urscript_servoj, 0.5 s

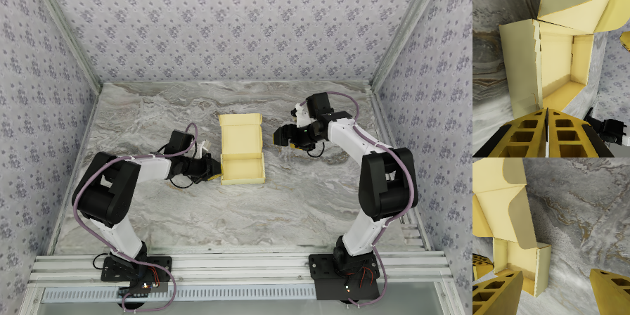R joints 11 99 69 -36 -27 14, 374 -154 106, 28 51 -81, 13 -86 -50, 66. L joints -24 99 44 0 44 -41, 294 61 53, 12 -80 -59, 2 -59 81, 0. Camera -186 15 942, 52 -1 -86, -1 -100 0
servoj([0.1985, 1.7199, 1.2106, -0.6297, -0.4677, 0.2471]) # right
rq_move(75) # right
servoj([-0.4125, 1.7238, 0.7723, 0.0053, 0.7752, -0.7199]) # left
rq_move(255) # left

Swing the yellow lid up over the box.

servoj([0.0932, 2.0804, 1.5492, -0.6653, -0.9726, 0.1209]) # right
rq_move(22) # right
